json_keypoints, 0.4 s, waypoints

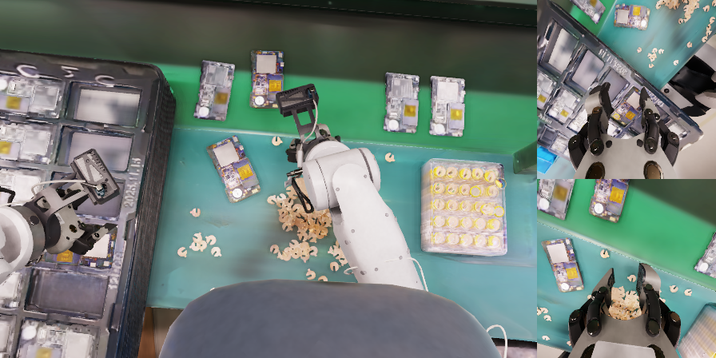R 474 -29 64, 48 18 -86, 36 -93 1, 38. L 284 293 228, 35 -31 -88, -77 -63 -9, 47. Camera 187 22 1028, 21 2 -98, 8 -100 0
{"right": {"points": [415.9, -51.0, 166.7, 463.1, -2.0, 63.6, 484.3, -56.4, 63.9]}, "left": {"points": [241.4, 330.2, 333.5, 257.8, 271.7, 224.7, 309.8, 314.1, 230.6]}}

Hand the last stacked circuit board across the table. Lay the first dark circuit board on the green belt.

{"right": {"points": [380.0, 19.8, 169.8, 421.5, 74.5, 67.1, 449.1, 22.4, 67.4]}, "left": {"points": [134.6, 362.0, 310.1, 125.6, 299.0, 202.8, 190.9, 319.0, 207.5]}}
